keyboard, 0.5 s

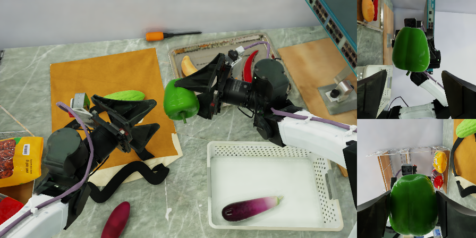R 3 594 379, -93 9 35, 6 99 -9, 68. L -66 581 312, 61 6 79, 0 -100 7, 87. Camera 804, -1 89 46, 100 1 0

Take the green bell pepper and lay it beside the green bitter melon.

R> a1 s1 x40
